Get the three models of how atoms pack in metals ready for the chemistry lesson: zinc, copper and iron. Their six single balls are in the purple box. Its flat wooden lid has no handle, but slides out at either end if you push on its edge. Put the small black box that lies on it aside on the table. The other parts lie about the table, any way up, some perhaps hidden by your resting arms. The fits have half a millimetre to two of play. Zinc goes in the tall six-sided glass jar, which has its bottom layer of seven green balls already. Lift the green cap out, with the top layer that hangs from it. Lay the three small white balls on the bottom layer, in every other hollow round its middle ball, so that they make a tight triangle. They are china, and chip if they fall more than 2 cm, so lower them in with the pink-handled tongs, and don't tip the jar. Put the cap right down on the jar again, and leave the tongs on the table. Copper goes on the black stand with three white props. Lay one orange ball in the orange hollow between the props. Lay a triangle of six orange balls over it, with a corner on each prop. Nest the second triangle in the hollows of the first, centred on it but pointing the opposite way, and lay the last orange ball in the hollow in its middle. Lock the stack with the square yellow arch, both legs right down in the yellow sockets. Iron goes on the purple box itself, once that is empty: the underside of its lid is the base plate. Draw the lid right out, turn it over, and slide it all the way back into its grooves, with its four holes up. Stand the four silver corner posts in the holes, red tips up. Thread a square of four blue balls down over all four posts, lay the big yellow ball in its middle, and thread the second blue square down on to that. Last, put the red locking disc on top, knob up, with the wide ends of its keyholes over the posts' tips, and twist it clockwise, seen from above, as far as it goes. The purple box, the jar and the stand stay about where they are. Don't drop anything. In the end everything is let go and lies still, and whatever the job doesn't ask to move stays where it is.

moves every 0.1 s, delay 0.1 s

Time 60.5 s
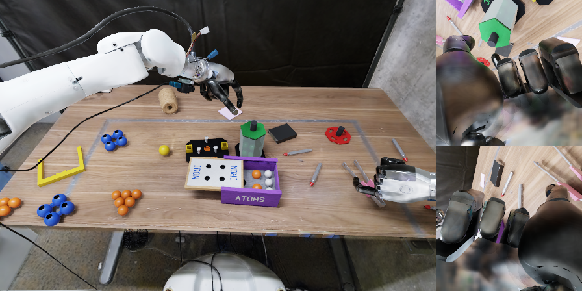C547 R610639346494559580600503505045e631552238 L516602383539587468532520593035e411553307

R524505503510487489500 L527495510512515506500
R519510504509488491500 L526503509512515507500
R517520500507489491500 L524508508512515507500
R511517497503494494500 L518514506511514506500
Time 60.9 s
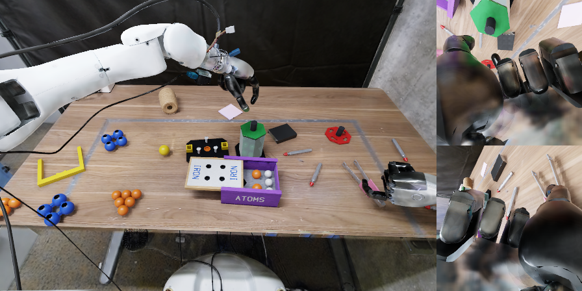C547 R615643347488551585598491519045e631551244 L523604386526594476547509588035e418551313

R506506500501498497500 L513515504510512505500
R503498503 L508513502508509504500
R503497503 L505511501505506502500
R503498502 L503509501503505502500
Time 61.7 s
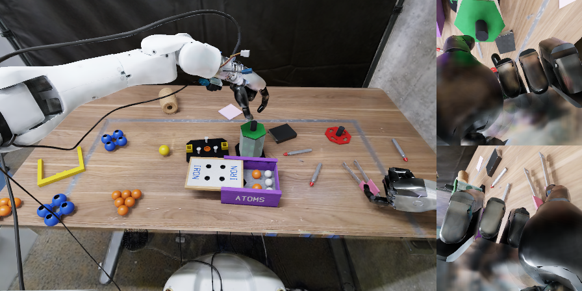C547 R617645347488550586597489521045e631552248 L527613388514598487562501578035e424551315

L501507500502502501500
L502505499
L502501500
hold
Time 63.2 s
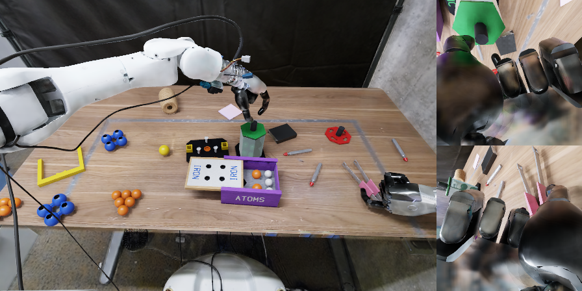C547 R616651347488550586597489521045e630556250 L527614388514598488563500577035e425551316

R500508500
R500507500
R499504500
R500502500
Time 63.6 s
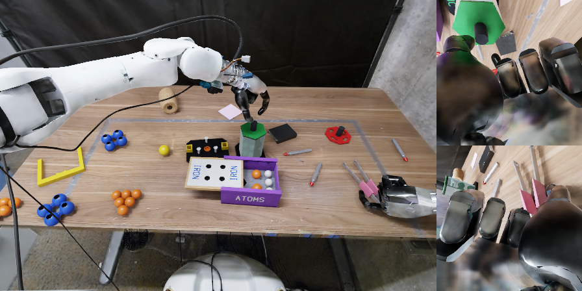C547 R617653346488550586597488521045e629557252 L527614388514598488563500577035e425551316

R500501501500500501460
R500501500500500501460
R500501500500500500485
R500500500500500500495
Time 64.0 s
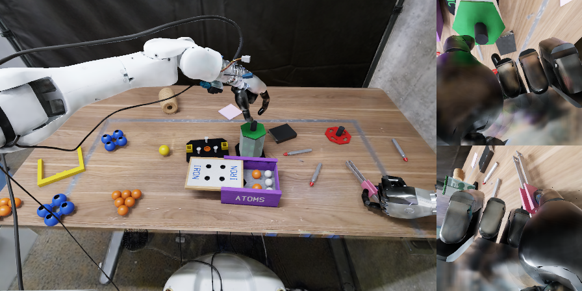C547 R617654347487550586597489521013e629557252 L527614388514598488563500577035e425551316

R499499500500500500495
R500500500500500500495
hold
hold
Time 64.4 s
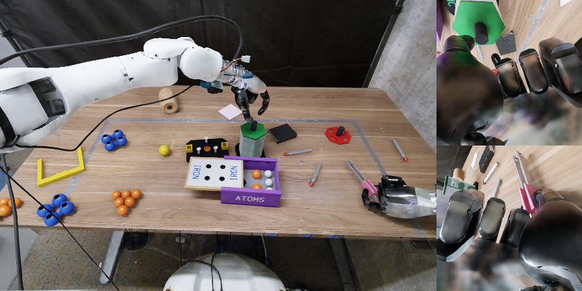C547 R617654347487550586597489521013e629557252 L527614388514598488563500577035e425551316

hold
hold
L499507499501501500500
L499512498
L499514496
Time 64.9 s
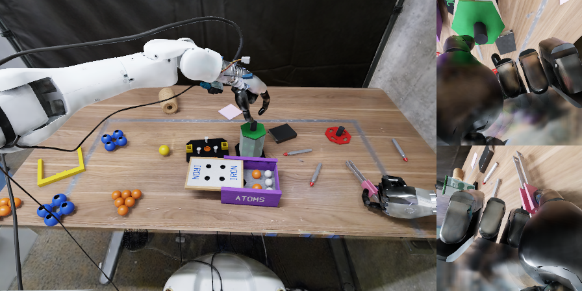C547 R617654347487550586597489521013e629557252 L527616388514598489564499577035e425552315

L499512497
L499510499
L499509500
L500509500
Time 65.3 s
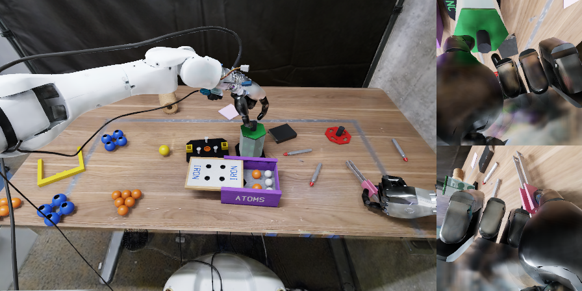C547 R617654347487550586597489521013e629557252 L527620387514598489564500577035e425553315

L500509499
L500508499
L500505499
L500503500
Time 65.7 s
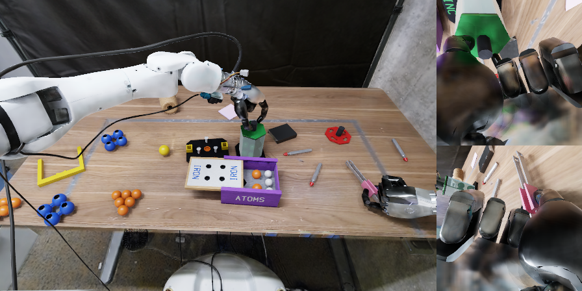C547 R617654347487550586597489521013e629557252 L527622387514598489564500577035e426554315

L500501500500500500469
L499501500500500500469
L499501499500500500491
L499501499500500501492
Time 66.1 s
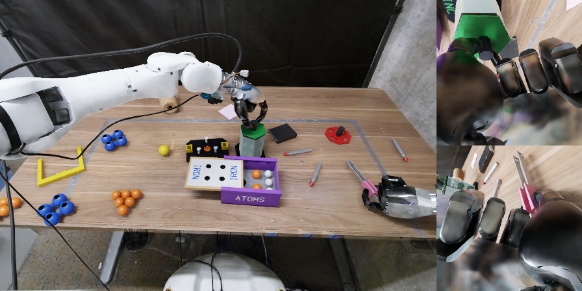C547 R617654347487550586597489521013e629557252 L527622387514598489564499577017e426554315

L499501499500500501492
hold
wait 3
R500490500 L500497501
R500479500 L501493502
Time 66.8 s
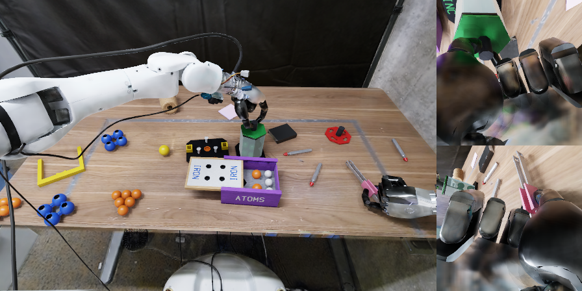C547 R616652347487550586597489520013e630555252 L527622387513599489564500577017e426554315

R495471499495501501490 L501487503
R490469497491503502490 L502481503
R480473497487505503490 L503477503
R473476497483508505490e502483481 L503476504
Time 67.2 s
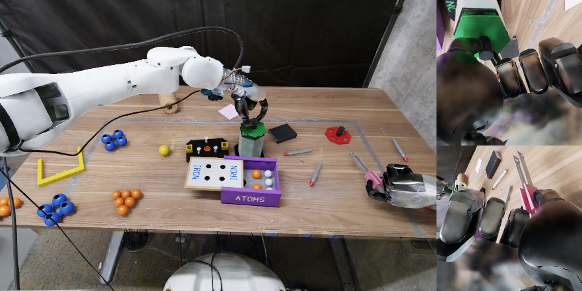C547 R615643348490556582598493517013e632546250 L527618387512599488564501576017e425552315

R465474498479511507490e502484485 L502476504
R460470500477512508490e501486490 L502476504
R458470500477511508490 L501476504
R459470502481509507490 L501476504
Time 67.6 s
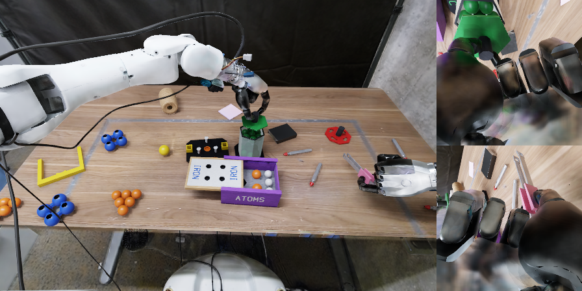C547 R601634347495578563600507500013e632542248 L527611387512599488564501576017e424549316

R466478502483508504490 L502476504
R469482502484508504490 L502476504
R469481506485507505490 L495470503
R470481507485507505490e498512522 L489463502
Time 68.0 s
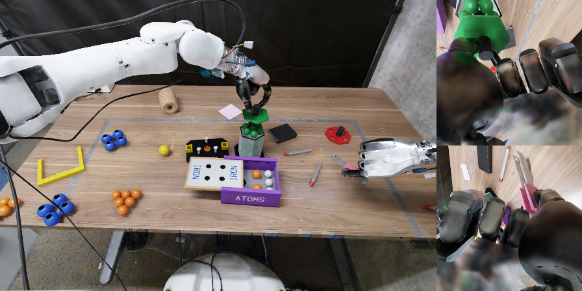C547 R590629347495589545598512487013e632541252 L527604386512598488565502576017e422547316

R474482507486507504490 L476471503
R472481508488506504490 L467483503
R475482509491505504490e492526519 L461493501
R478485508491505504490e492522519 L461497500
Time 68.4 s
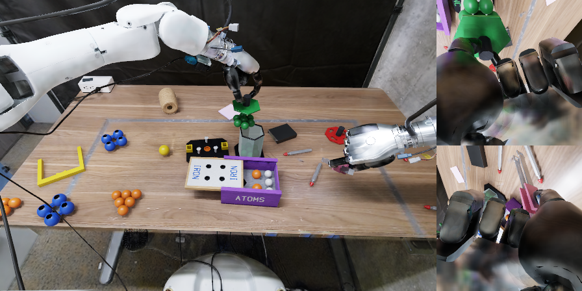C547 R580624348493596526596514474013e630548260 L514597386512599489565501576017e413544312

R479486507491506504490 L462499499
R481487506491506503490 L461500499
R482489504490505503490 L461499499
R483491503489505503490e496496520 L461500500
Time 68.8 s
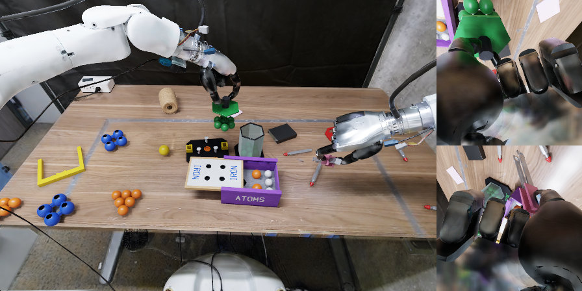C547 R572619349489598514592515465013e628552266 L500598385512599488565501576017e406543307

R483491504489506503490e498491518 L462500500e482502484
R486494503489506501490 L462501500
R485495502489505501490 L461503500
R483495502489505502490 L460503500
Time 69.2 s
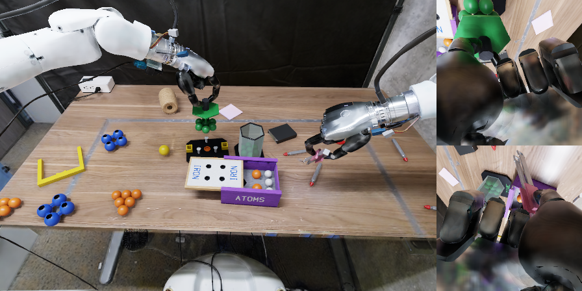C547 R564615349484599499588513455013e627551273 L486600383512599488565501576017e399543302

R490498502494503501490 L476500502
R487497502492505501490 L490498503
R477491501486508503490 L501496502
R471491501483508504514 L502496502
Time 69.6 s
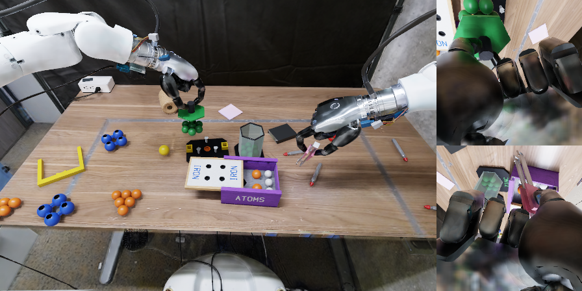C547 R555611351478596483582509443013e625551277 L479601383512599488564501577017e397542299

R472493500484507504514 L502496502
R483497500491504502509 L502496502
R486498499493503501500 L501497502
R483496499491504502500 L501498501
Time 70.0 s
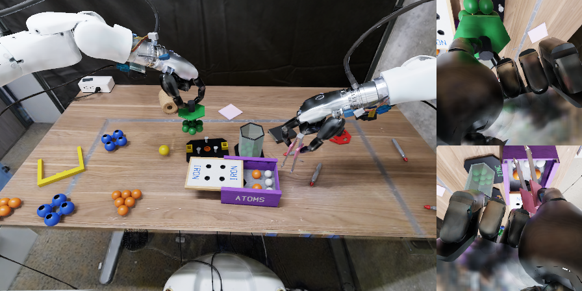C547 R548609351472592472577504437022e623552280 L480600384513599489564500577017e397542299

R482495499491504503500
R487497499493503502500
R490501499495502501500
R491504499496502501500
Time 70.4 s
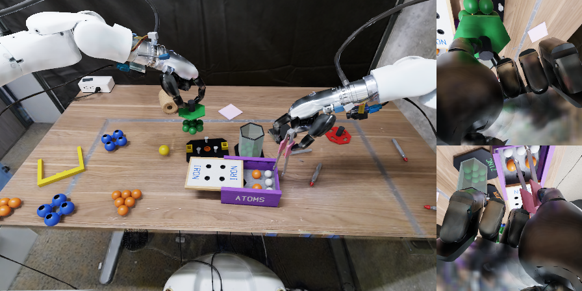C547 R543608351468588464574500433022e622553281 L480600384513599489564500577017e397542299

R491504499496502501500
R492504499496502501500
R492505498496501501500
R493505498496501501500
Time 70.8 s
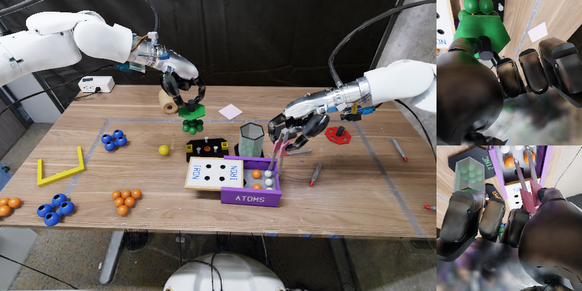C547 R540609352465585461572498431022e622554282 L480600384513599489564500577017e397542299

R495504498497501501500
R498503499
R499502499
hold
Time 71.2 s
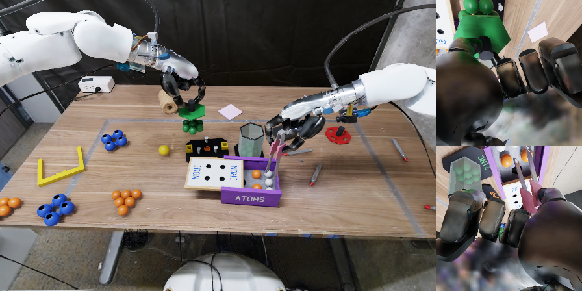C547 R538610352464584459571497430022e621555283 L480600384513599489564500577017e397542299

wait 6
R500502500503497500500
R500503501506493500500
R500504501505495500500
R500504502
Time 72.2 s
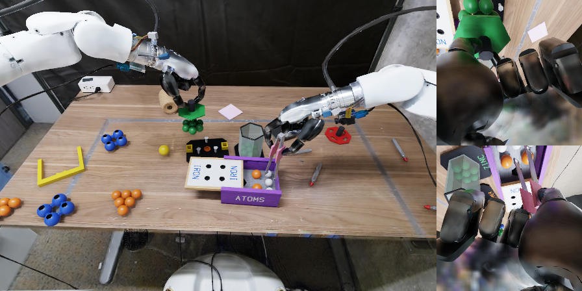C547 R538612351467586461575500434022e619556284 L480600384513599489564500577017e397542299

R501503501
R500505500
R500506500
R500505500
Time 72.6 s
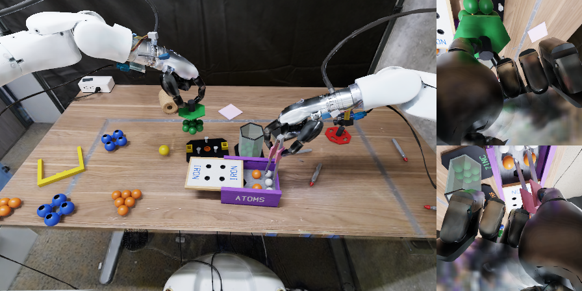C547 R538614351467586461575500434022e619557284 L480600384513599489564500577017e397542299

R501505501
R500507501
R500506500
R500506500
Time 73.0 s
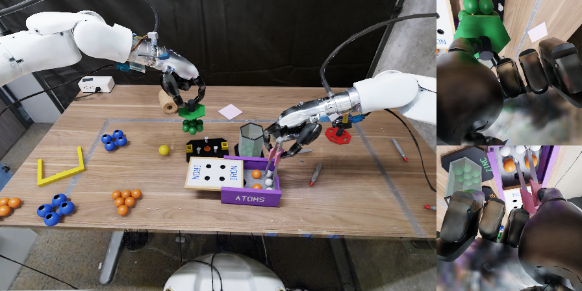C547 R538616351467586462575500434022e618558285 L480600384513599489564500577017e397542299

R501507500
R500506500
R500506500
R500506500
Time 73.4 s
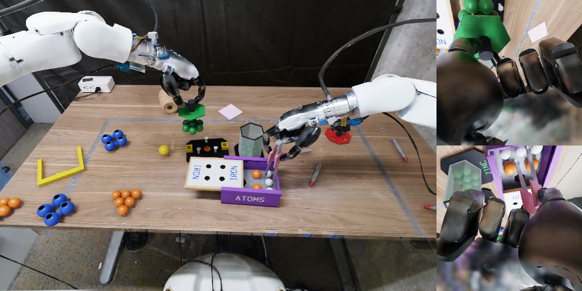C547 R538618351467586462575500434022e618559285 L480600384513599489564500577017e397542299

R501506500
R500506500
R500507500
R500505500
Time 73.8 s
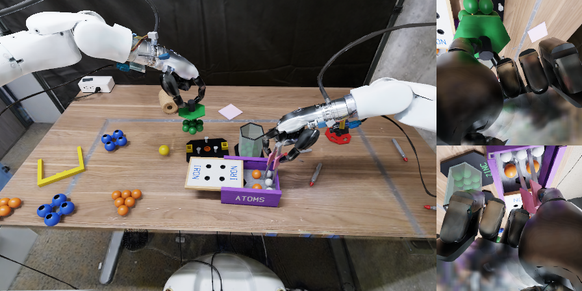C547 R538620351467586462575500434022e617560285 L480600384513599489564500577017e397542299

R500504500
R500504501
R500503500
hold
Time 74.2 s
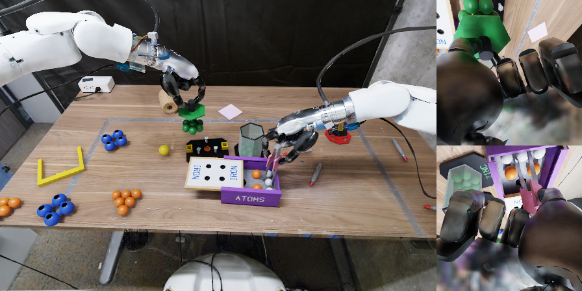C547 R538622351467586462575500434022e616561286 L480600384513599489564500577017e397542299

R500500500500500500491
R501500500500500500491
hold
hold
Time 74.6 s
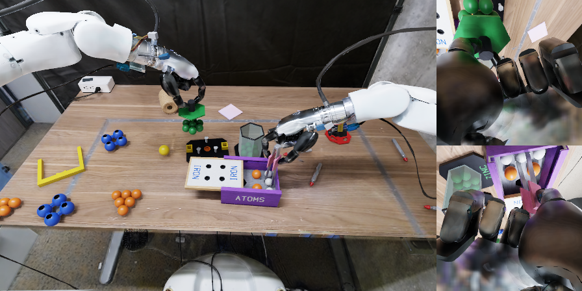C547 R538622351467586462575500434019e616561285 L480600384513599489564500577017e397542299

hold
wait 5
R499489500
R498479500
R497464501
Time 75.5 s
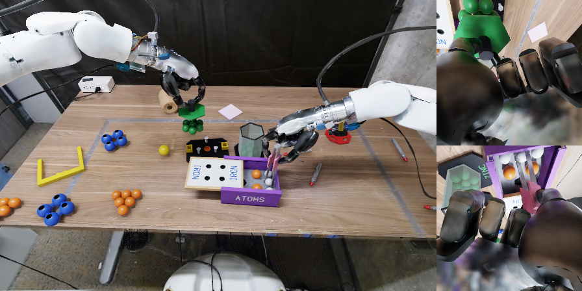C547 R538619351466586461575500434019e617559285 L480600384513599489564500577017e397542299

R496455502
R493451518
R490452533
R488460539502504500500
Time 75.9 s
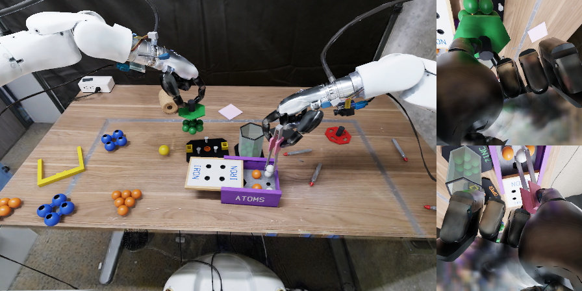C547 R536602356467586460575499434019e619554287 L480600384513599489564500577017e397542299

R489469536502508499500
R493480526502514498500
R494485518503518498500
R497490512502519497500
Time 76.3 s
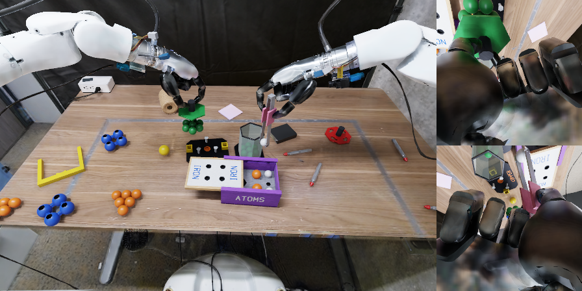C547 R532593369461587470561500421019e619551289 L480600384513599489564500577017e397542299

R496493509502518496500
R495492510502518497500
R494492510502519497500
R495494511502519498500
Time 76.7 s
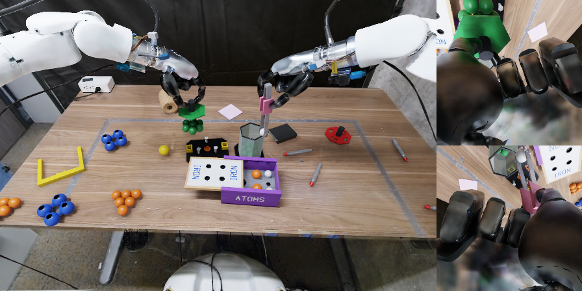C547 R532590375459590483537499407019e624548282 L480600384513599489564500577017e397542299

R493494510502518499500
R494496511501518501500
R493496512500519503500e494514502
R492501512500519503500e490520505
